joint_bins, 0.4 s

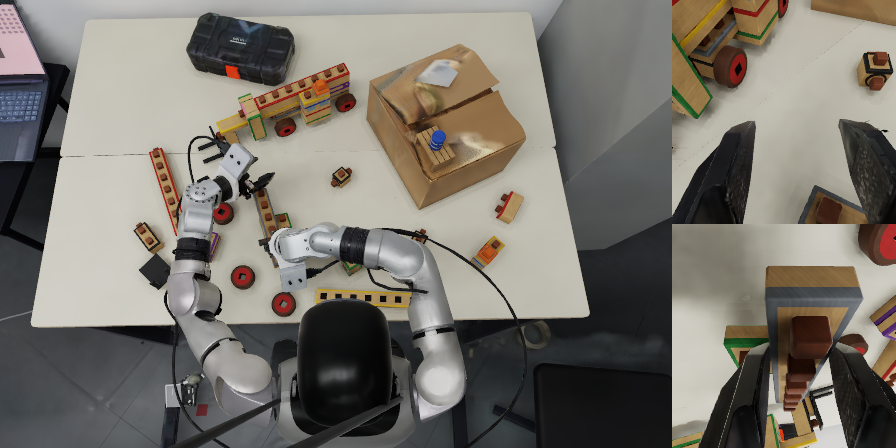R joints -103 -10 88 25 -24 -20 51, 293 133 82, 28 32 -91, -29 93 24, 31. L joints -67 48 -36 46 -39 21 -47, 455 162 113, 61 -62 -49, -71 -70 0, 47. Camera 14 3 1034, 32 0 -95, -2 -100 -1

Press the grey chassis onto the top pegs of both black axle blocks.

141 96 106 105 161 146 136 0 128 128 128 128 128 128 128 151
